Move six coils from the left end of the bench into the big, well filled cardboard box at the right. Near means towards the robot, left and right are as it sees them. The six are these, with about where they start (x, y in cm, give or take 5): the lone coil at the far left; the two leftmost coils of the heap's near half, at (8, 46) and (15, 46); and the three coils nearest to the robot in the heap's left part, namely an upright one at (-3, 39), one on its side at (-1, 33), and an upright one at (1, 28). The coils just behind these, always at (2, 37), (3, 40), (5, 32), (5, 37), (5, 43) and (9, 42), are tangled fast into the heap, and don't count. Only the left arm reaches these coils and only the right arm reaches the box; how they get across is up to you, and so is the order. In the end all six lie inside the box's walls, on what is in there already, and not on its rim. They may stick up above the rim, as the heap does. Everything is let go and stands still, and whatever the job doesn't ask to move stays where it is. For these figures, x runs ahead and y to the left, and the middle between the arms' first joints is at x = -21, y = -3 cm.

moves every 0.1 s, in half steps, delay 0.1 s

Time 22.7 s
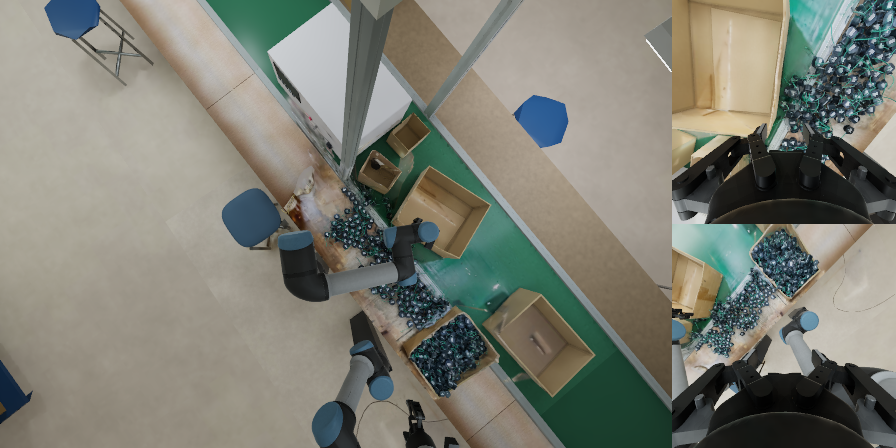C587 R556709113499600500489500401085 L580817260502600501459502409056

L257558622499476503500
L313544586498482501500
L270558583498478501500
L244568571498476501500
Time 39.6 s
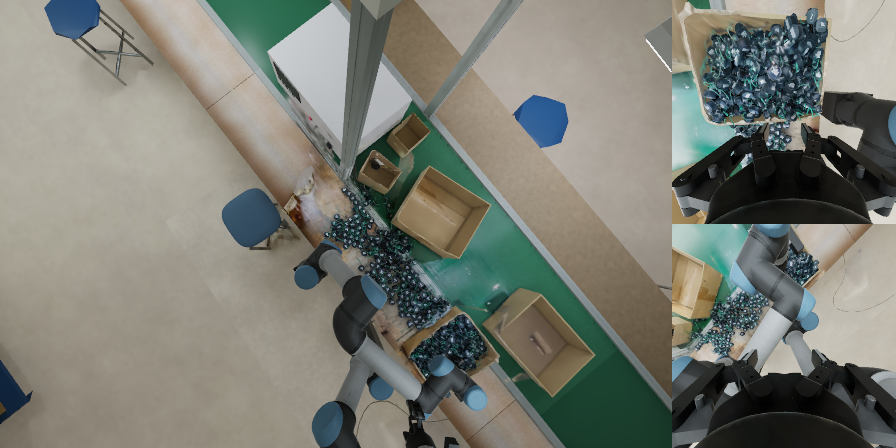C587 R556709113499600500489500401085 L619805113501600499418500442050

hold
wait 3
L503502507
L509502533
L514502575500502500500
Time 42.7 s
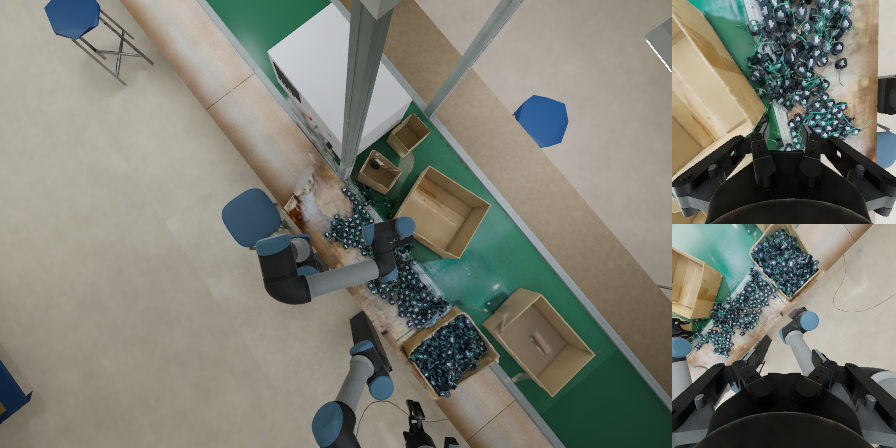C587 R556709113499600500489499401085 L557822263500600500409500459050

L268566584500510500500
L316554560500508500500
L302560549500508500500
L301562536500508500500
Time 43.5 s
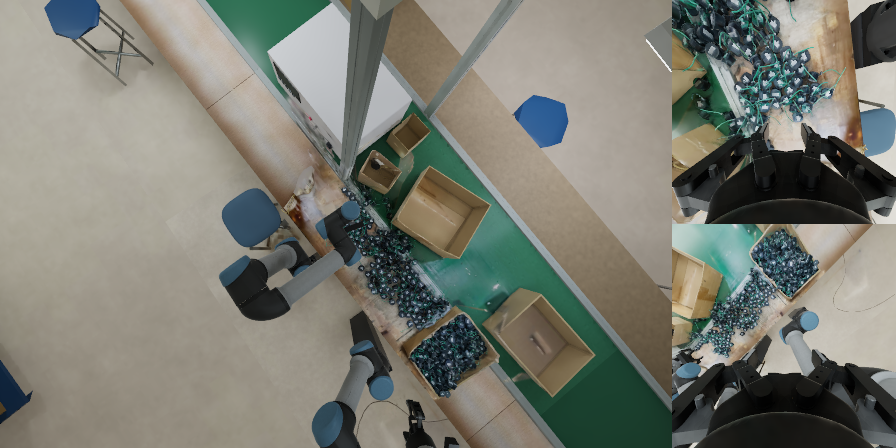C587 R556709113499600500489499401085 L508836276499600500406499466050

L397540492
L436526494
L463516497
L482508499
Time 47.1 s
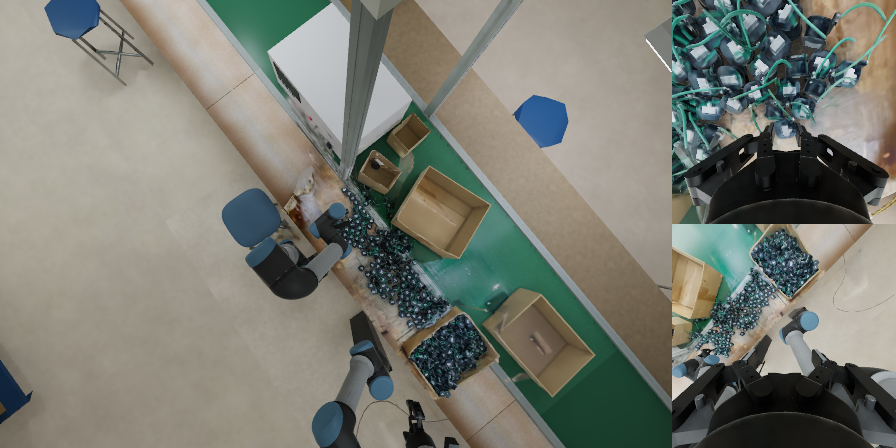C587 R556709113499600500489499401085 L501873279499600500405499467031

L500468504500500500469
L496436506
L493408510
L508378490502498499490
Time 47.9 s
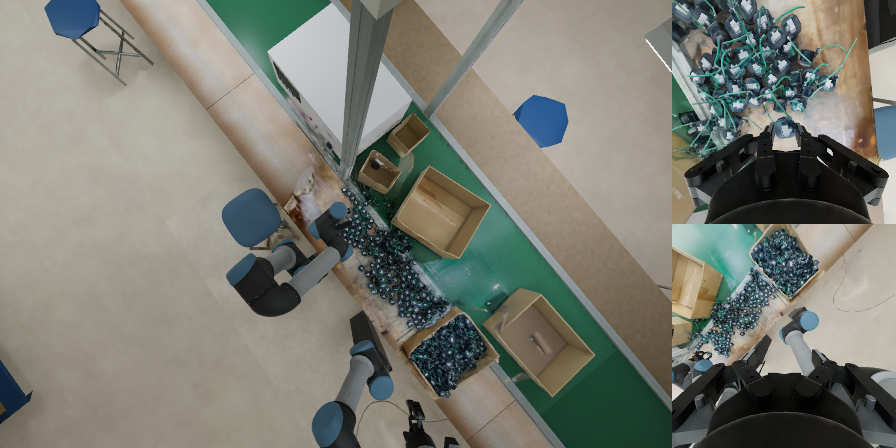C587 R556709113499600500489499401085 L505851275500600500406500466031

L569400416500494500490
L578406405500494500490
L590402393500494500490
L600396382500492500490
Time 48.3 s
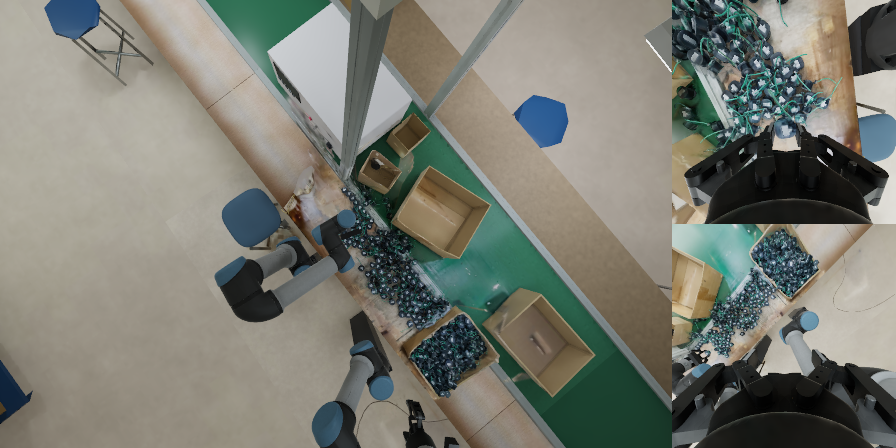C587 R556709113499600500489499401085 L514839265500600500407500464031

L578420405
L579418402
L581416399500494500490
L564432420
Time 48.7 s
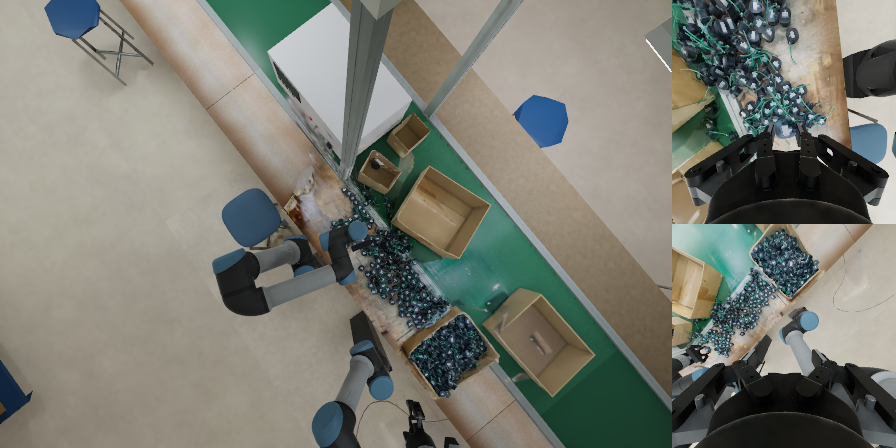C587 R556709113499600500489499401085 L524828253500600500408500461031

L548452443
L528472465
L516486482
L509492491
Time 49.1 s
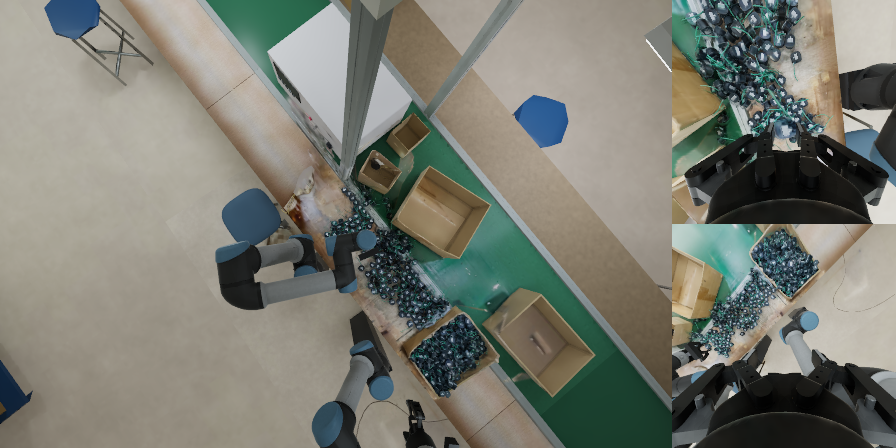C587 R556709113499600500489499401085 L529822246500600500408500460031

L505496496
hold
hold
hold
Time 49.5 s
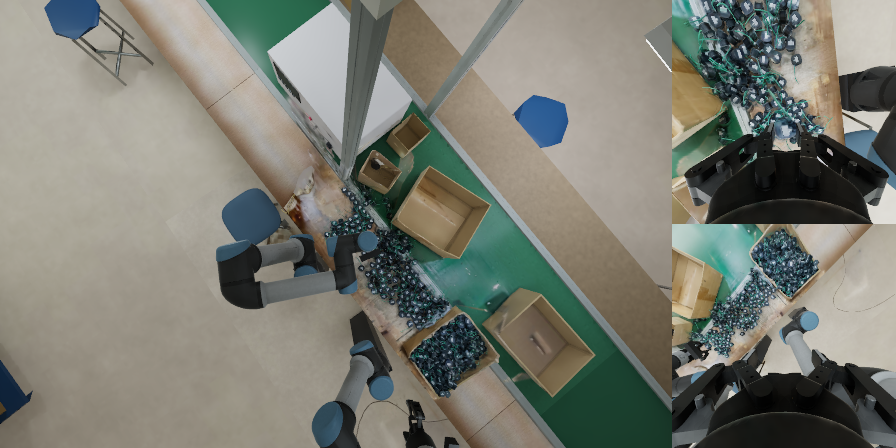C587 R556709113499600500489499401085 L530822245500600500408500460031

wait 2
L507498501
L530488497
L566472490501498497490
L612454480501496497490
L660438466501494497490
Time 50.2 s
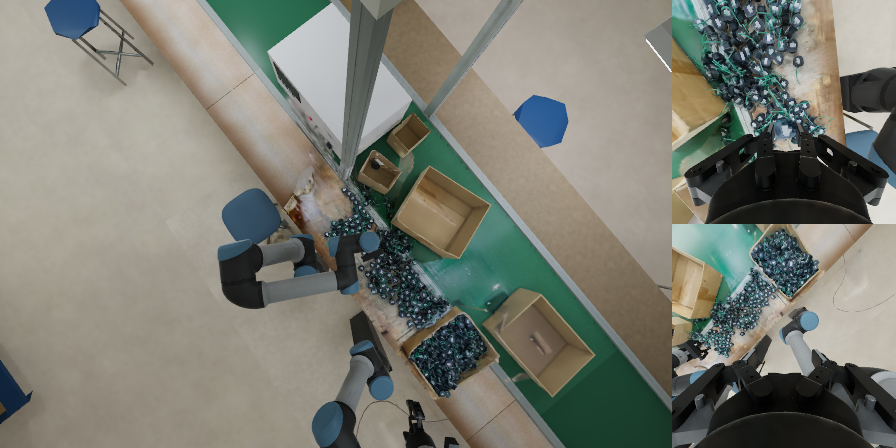C587 R556709113499600500489499401085 L534820245500600500409500460031

L709428446500492496490
L752424422500490496490
L706442432500492496490
L730448408500490496490
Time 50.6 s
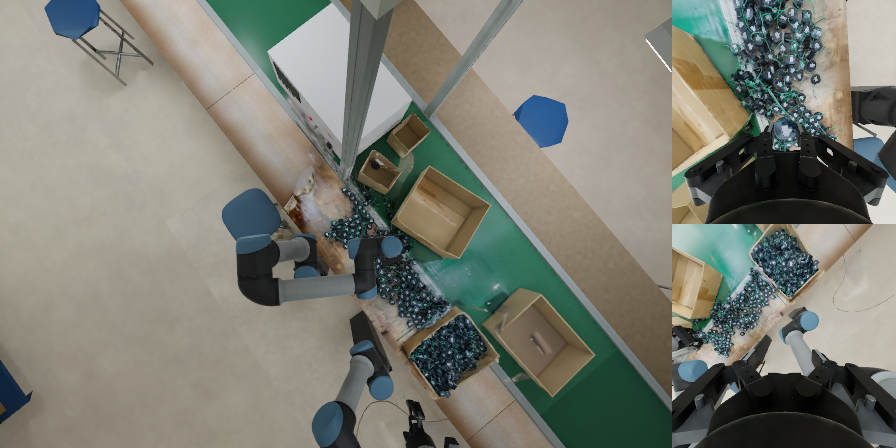C587 R556709113499600500489499401085 L559811238502600500410502456031

L757456378500490496490
L708470396500492496490
L740478361500490496490
L677488392500492496490
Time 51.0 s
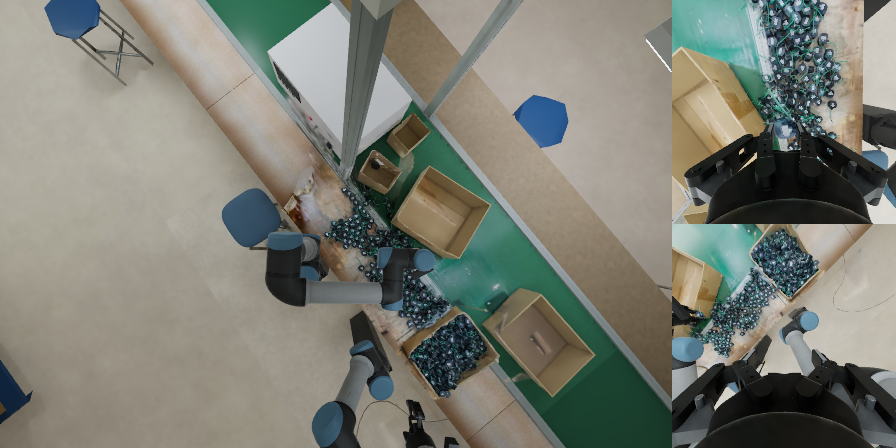C587 R556709113499600500489499401085 L586806226504600500412504453031

L710498353498490496490
L736512310498490495490
L694516338498492495490
L714532294498490495490
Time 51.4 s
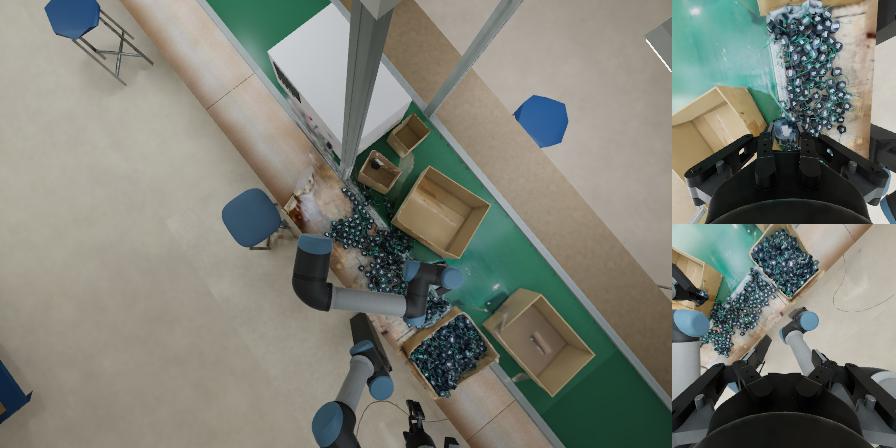C587 R556709113499600500489499401085 L612805208506600500414505450031

L655530343498492496490
L670546304498492496490
L624540349498494496490
L641558303497492497490
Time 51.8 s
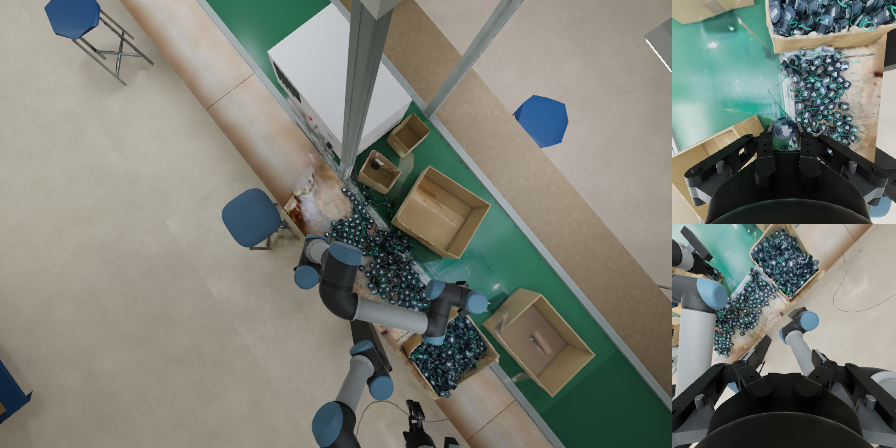C587 R556709113499600500489499401085 L632808187508600499416506447031

L647576268496490495490
L618566305497492497490
L616580282497492497490
L602590275497492497490
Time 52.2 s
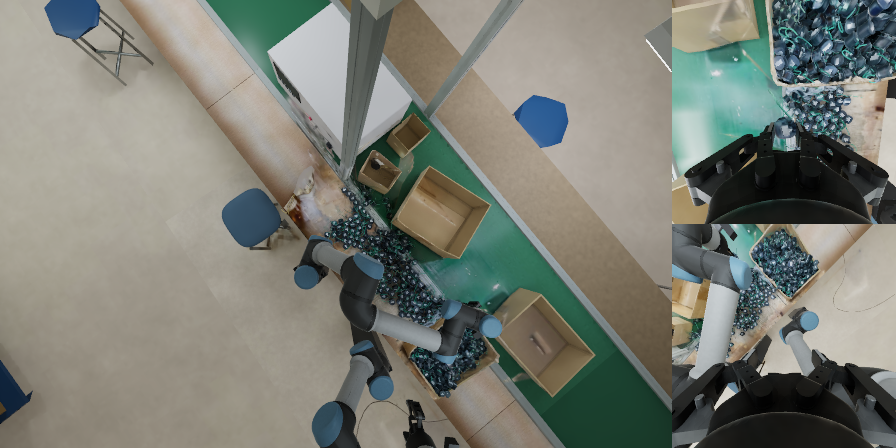C587 R556709113499600500489499401085 L648815163510600498418507444031

L577574322497494497490
L566582318497494497490
L553580328497494499490
L545576343497494499490
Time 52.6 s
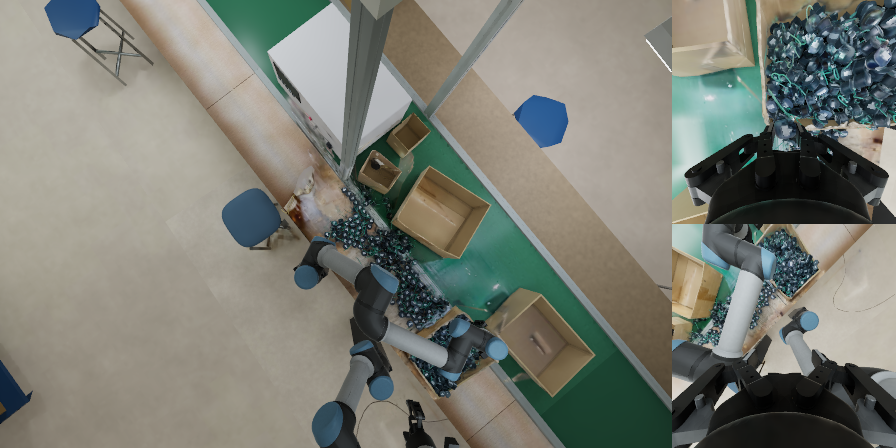C587 R556709113499600500489499401085 L658824140511599496419507441031

L532564373
L520546414
L510532449
L505520473
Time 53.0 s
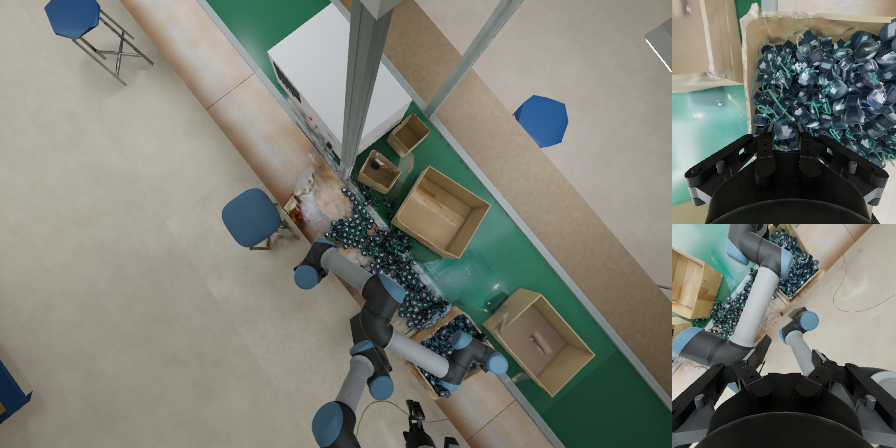C587 R556709113499600500489499401085 L661830126512599496420507440031

L503514488
L502512495
L501510497
L499508498
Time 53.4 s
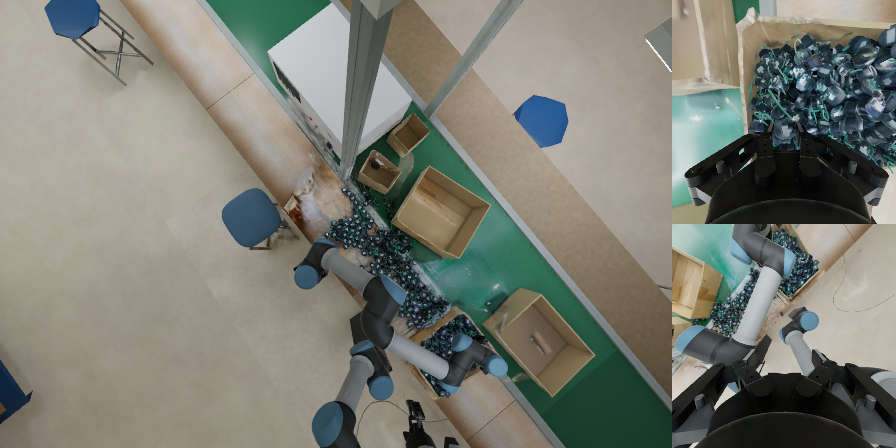C587 R556709113499600500489499401085 L662831124511599496421507440031

L500506500
L498504501
hold
hold
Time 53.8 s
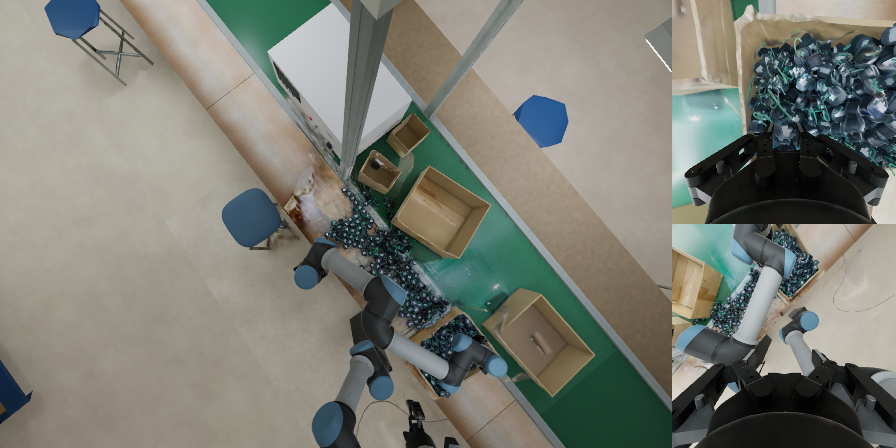C587 R556709113499600500489499401085 L662833124511599496421506440031

hold
L498502501
L500502500
L500504500
hold
L500504500
L500506500
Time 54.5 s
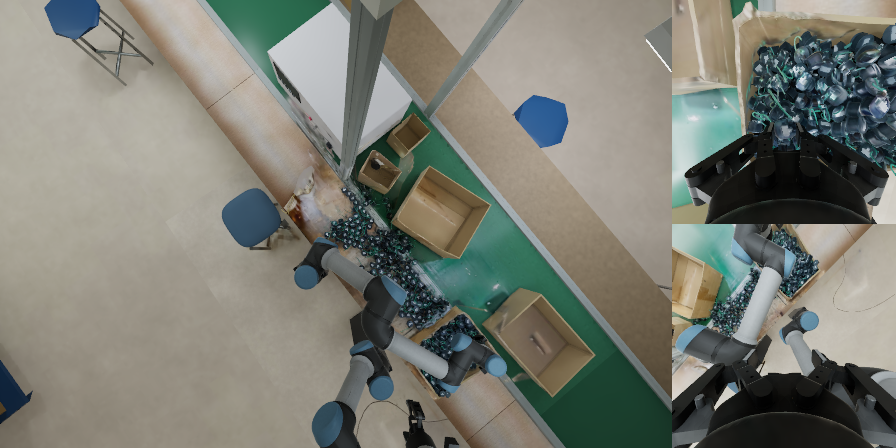C587 R556709113499600500489499401085 L662833124511599496421506440031

L500506500
L502506499
L502506499
L502506499
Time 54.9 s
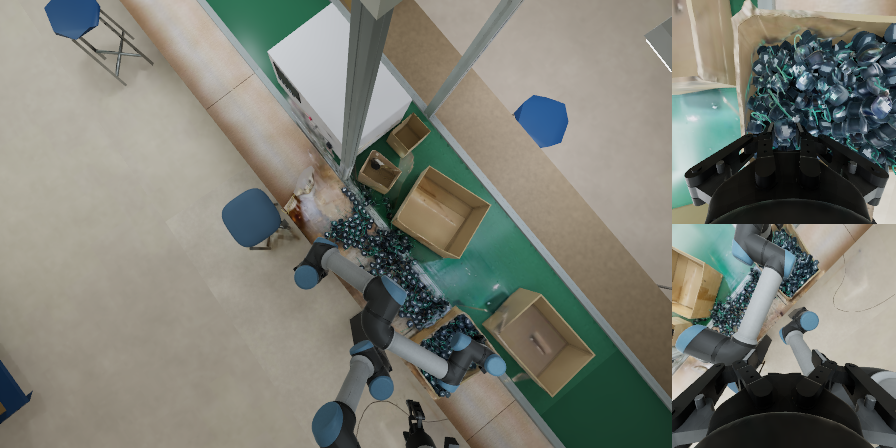C587 R556709113499600500489499401085 L662834124511599496421506440031

L500508500
L500510500
L500510500
L500510500
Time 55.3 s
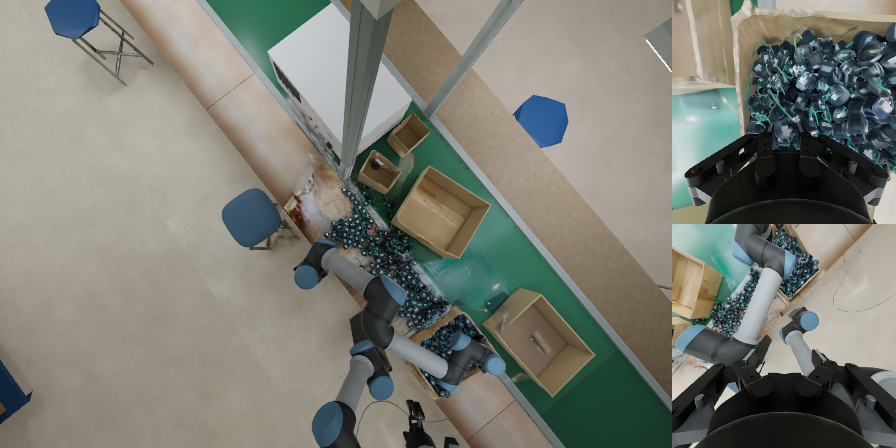C587 R556709113499600500489499401085 L661835124511599496421506440031

L500510500
L502512499
L502512499
L502512499
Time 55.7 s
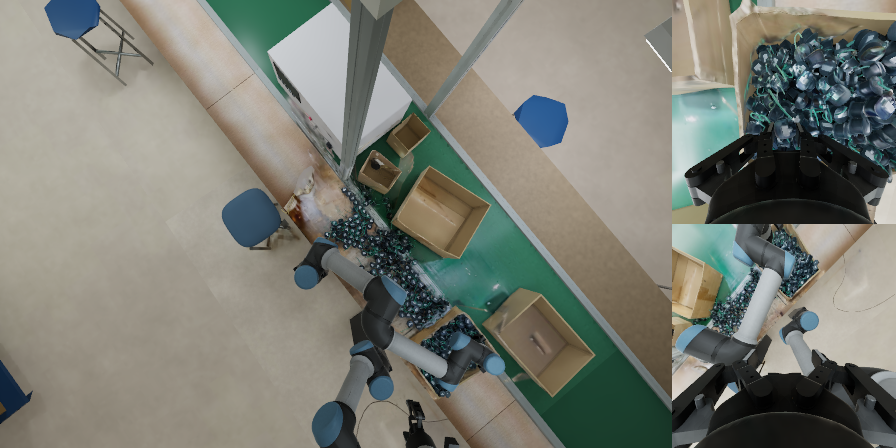C587 R556709113499600500489499401085 L661835124511599496421507440031

L500500500
hold
L498498501
hold
L496496502
L496494502
L498492501
L498492501
L498492501500500500519
L500492500500500500519
L500492500500500500519
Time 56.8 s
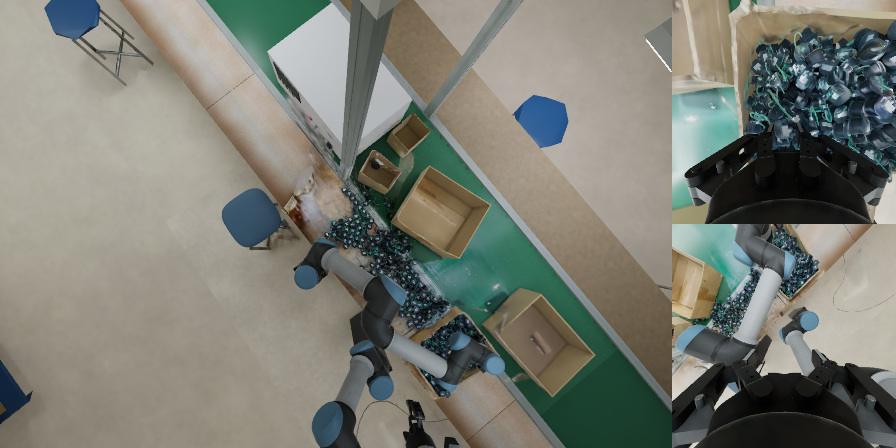C587 R556709113499600500489499401085 L661835124511599496420506440031

L500490500500500500519
L500452500500500500518
L500416500
L482376515499494498509
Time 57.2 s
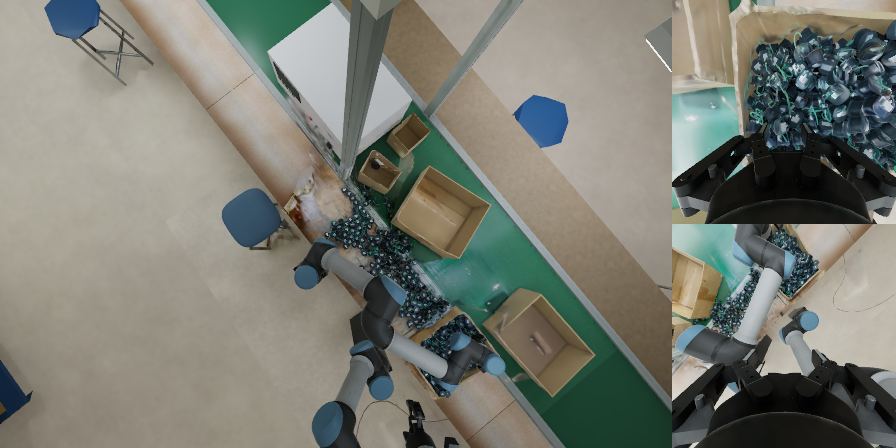C587 R556709113499600500489499401085 L661833124511599496420506440050

L462348528499488498510
L433344551499482498510
L439378545499484498510
L423386557500482500500
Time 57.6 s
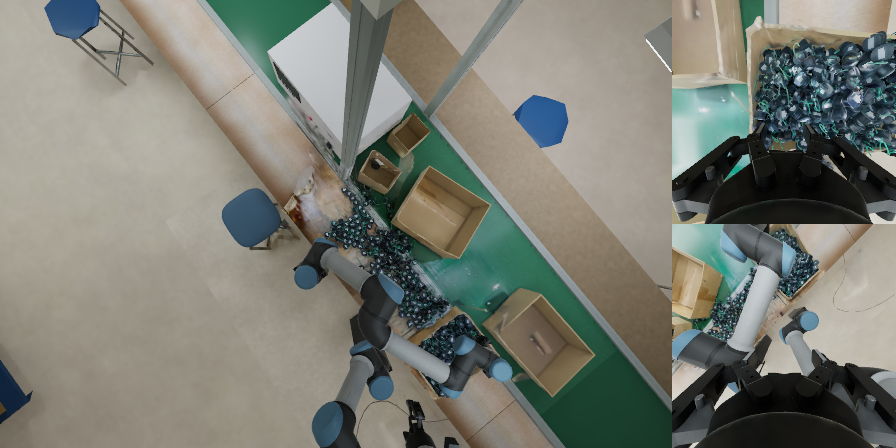C587 R556709113499600500489499401085 L656816128511599497424507436060

L442422546500486500500
L459446534500490500500
L475468522500494500500
L487482515
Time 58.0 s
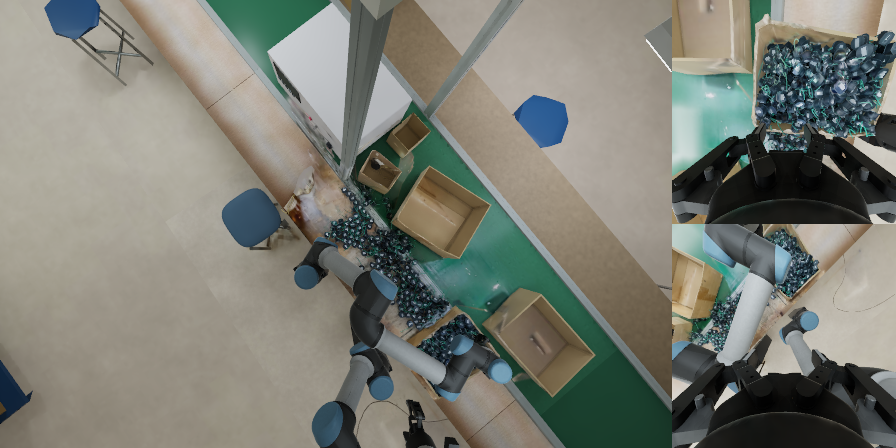C587 R556709113499600500489499401085 L650807132511599497427506432060

L493490510
L496494506
L498498505
hold
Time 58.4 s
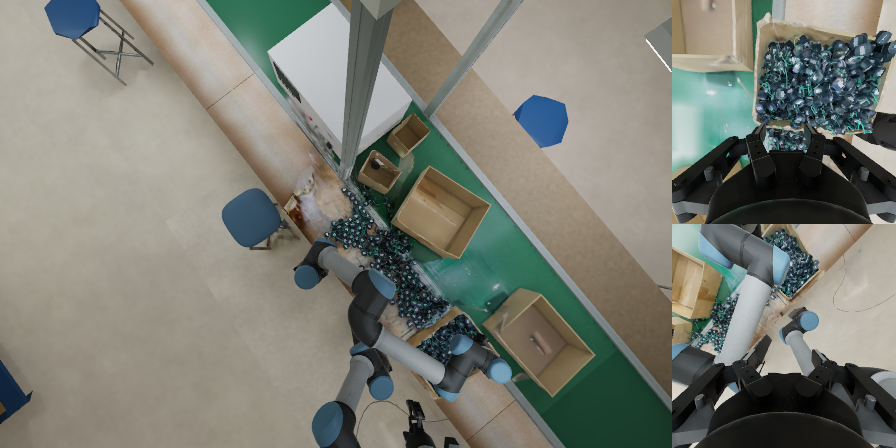C587 R556709113499600500489499401085 L649806133511599497427506432060

hold
hold
hold
hold
